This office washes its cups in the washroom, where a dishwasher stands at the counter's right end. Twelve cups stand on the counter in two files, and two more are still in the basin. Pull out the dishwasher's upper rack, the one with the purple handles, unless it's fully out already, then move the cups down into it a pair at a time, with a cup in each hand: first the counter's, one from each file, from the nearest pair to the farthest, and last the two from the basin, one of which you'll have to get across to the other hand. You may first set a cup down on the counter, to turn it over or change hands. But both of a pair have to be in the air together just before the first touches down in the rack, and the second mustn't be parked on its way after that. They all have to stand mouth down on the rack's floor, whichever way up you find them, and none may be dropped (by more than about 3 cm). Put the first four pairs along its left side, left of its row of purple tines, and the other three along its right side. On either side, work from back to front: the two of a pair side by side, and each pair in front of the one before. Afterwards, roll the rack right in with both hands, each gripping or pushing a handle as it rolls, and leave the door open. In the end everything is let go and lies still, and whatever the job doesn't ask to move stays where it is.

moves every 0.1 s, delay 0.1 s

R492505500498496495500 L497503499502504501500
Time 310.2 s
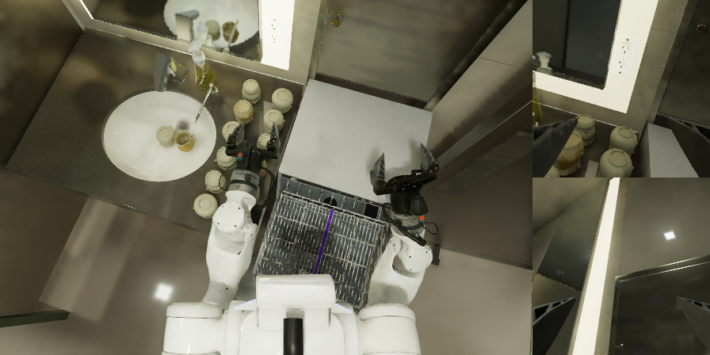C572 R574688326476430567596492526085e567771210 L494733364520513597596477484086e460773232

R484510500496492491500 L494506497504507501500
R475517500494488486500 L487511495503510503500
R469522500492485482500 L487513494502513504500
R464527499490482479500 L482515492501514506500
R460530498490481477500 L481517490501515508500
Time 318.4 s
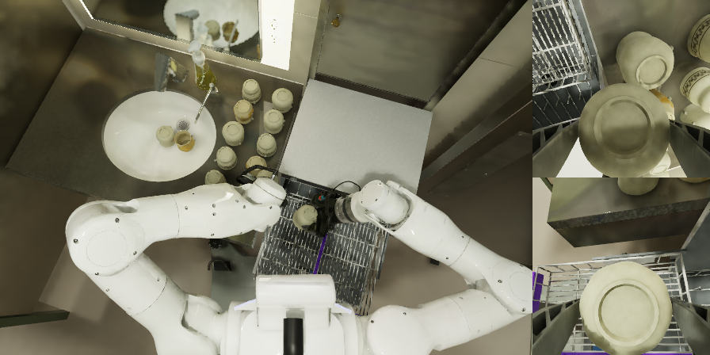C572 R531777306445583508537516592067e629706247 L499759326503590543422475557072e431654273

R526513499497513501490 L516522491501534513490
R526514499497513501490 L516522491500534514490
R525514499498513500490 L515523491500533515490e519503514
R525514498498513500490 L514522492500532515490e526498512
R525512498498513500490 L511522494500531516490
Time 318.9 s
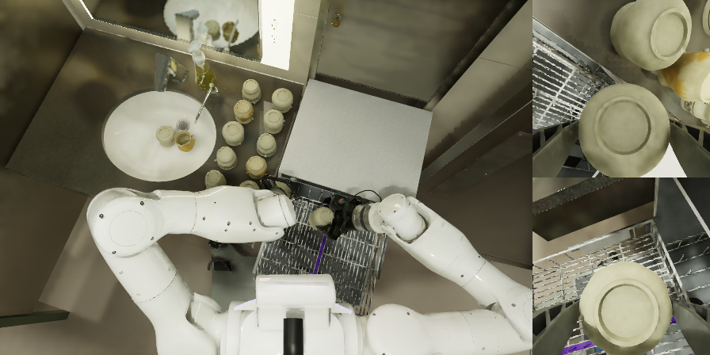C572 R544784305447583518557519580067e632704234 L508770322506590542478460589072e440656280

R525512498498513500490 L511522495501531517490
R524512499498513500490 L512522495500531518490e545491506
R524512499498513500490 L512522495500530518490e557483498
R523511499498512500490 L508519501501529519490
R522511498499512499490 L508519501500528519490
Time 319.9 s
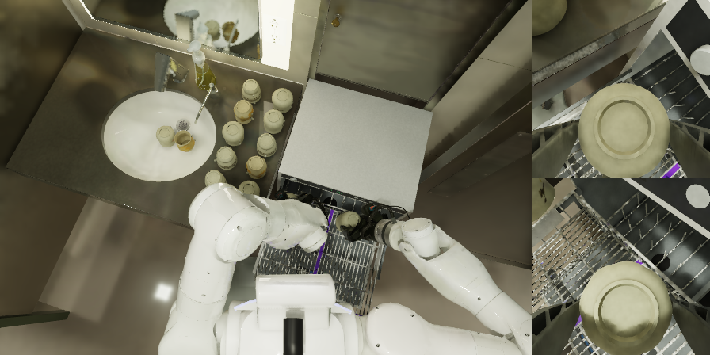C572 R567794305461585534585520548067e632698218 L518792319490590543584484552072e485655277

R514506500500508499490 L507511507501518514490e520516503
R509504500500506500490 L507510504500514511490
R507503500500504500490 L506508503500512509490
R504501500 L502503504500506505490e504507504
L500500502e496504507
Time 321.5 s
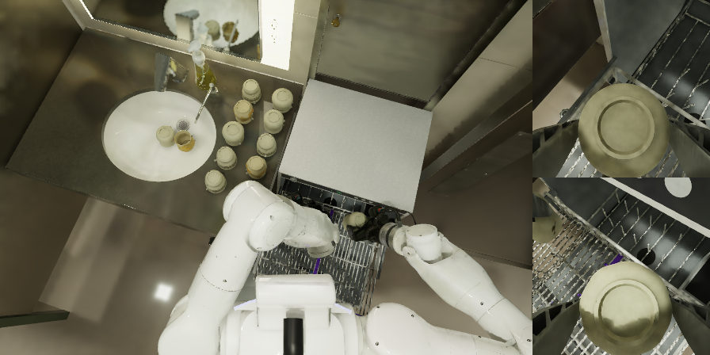C572 R572796305465586538590519540067e632697215 L521809320485587547595500531072e495672285

L500517501e492522515
L500510501e486518515
L500507497
L501502498
hold
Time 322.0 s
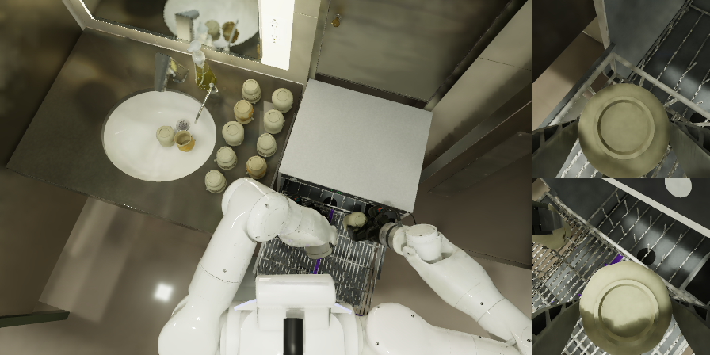C572 R572796305465586538590519540067e632697216 L521814321484587547595501531072e493679289

hold
hold
R491500503499500499490 L500500500501500500514
R482501505499499499490 L500501500501500500511
R476499506499497499490 L501499498500501500507
R478499505499498498490 L501497498e489503506
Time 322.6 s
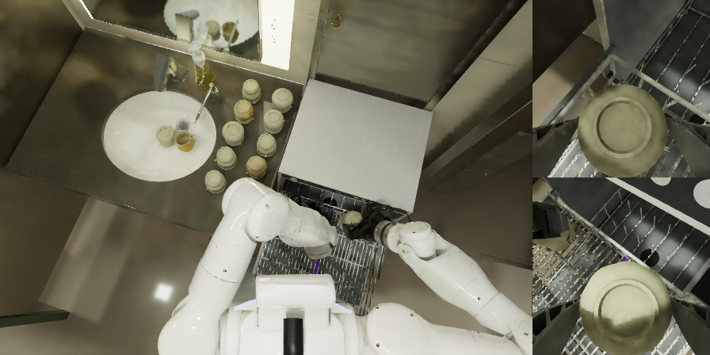C572 R567797306466587536590519540067e632699220 L521813321485587547595500530082e492678289

R482499504 L501488497e486497505
R486500501499498499490 L501482493
R489501502 L503471492
R489501503499500499490 L502465492
R488501504498501497490 L496468492498490494500
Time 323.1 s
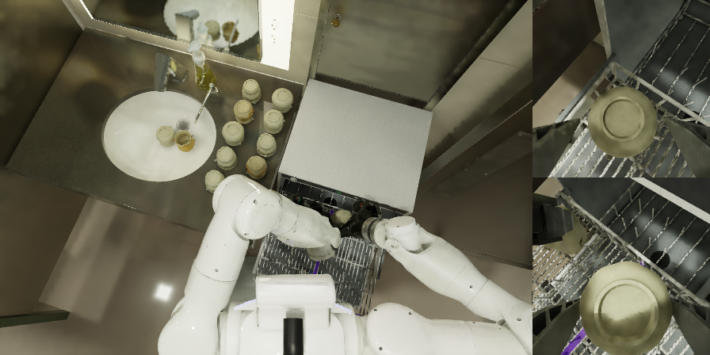C572 R560797308467588534590518541067e633703229 L522802318485587548595500530082e485673290

R486500505498500497490 L489473493495480488500e454486508
R483499507500499496490 L487475496494474487500e453490507
R484499507500499495490 L490476496493473489500
R482498508500499495490 L493475498494473489500
R483497510500499495490 L494474500495472489500
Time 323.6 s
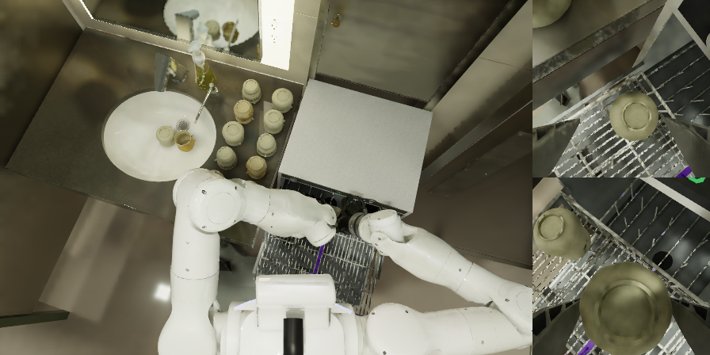C572 R552797310474591531591512540067e631708241 L516789316486594531572489568082e467666291

R482497509500500494490 L493474498495473488500e469487492
R481497508500501492490 L493474498495473487500e469484488
R480497507501501492490 L490473501496474487500
R481498507501501493490 L490476499495476487500
R489499505500500496490e488511518 L495487498496487492500e478495491
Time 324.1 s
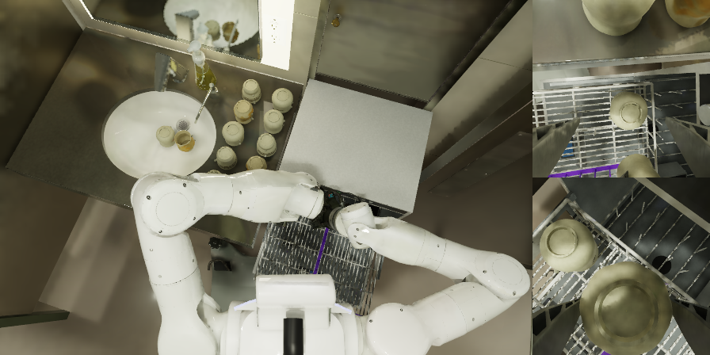C572 R543796314486594531593501538067e626713256 L513776316497599516529485595082e451663288

R496500503e496507505 L499497498499497498500e499492494
R501501502 L498500500
L498501499
L498501499
hold
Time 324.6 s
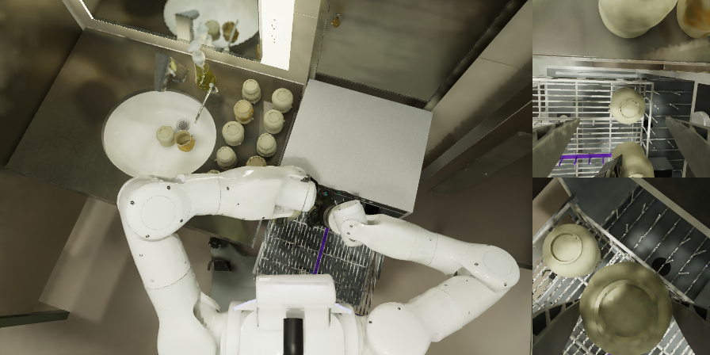C572 R542796314487594531592500539067e623716260 L512775315498599515526486596082e446661287

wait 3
R501506500
R502512500501500500490
R502522500
R502528499
R502530499
R501529499
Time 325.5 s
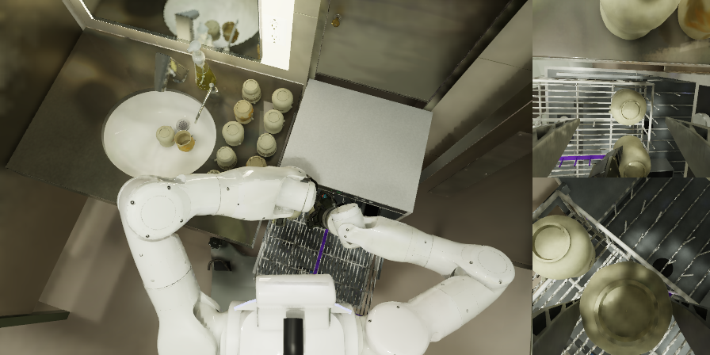C572 R543807315487594532592499539067e622718260 L512775315498599515526486596082e446661287

R501523499
R501518498
R500510500
R500506500
R500502500
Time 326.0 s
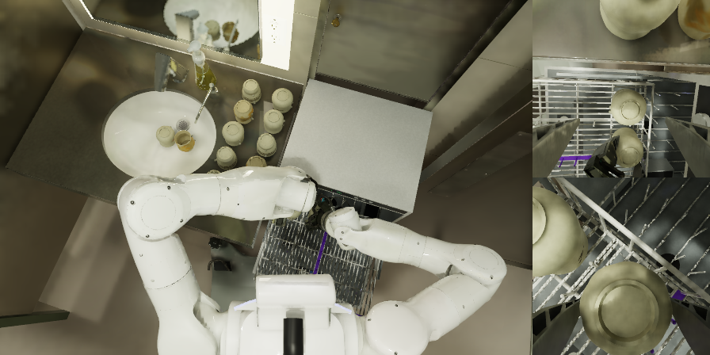C572 R543814315487594532592500539067e621722260 L512775315498599515526486596082e446661287

hold
hold
hold
R500500500501500501514 L495499502499499499500
R500501500501500501511 L490497503
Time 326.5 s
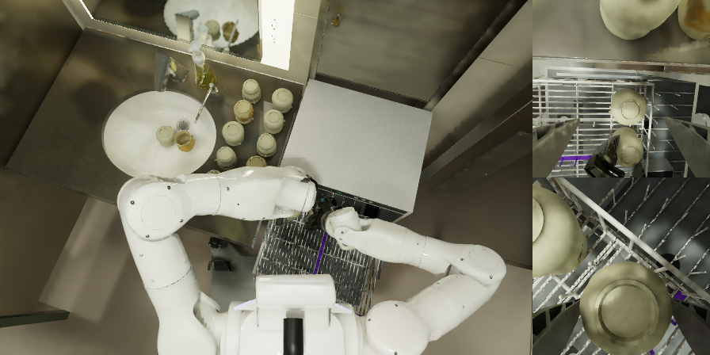C572 R543815315487594532592500539069e621722260 L512775315499599515526486596082e446660286

R501499499500500500507 L483496505498497499500e497483486
R500496499 L479495505498497499500e498479483
R501486499 L472493510499496500500
R502478499 L471494508498495499500
R502469498 L469494509498494499500
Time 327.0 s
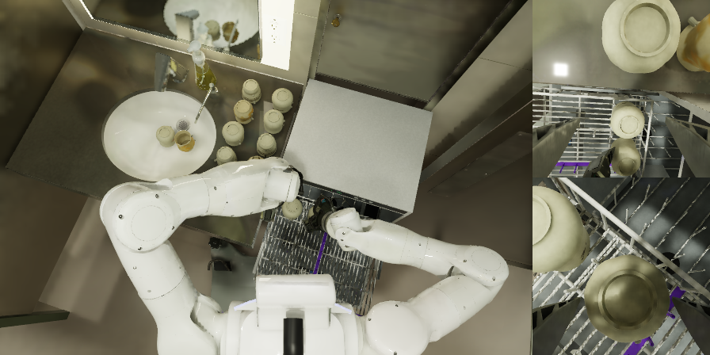C572 R544811313487594531592500539077e622720260 L501772319499599511520489597082e441655280

R501463497 L467494509498494499500e490488483
R488460501501498501500 L466493510498494499500e492487483
R475460504502495501500 L463493513499494500500
R459460507503492502500 L463495514498494499500
R451461509503491503500 L463495514497494499500
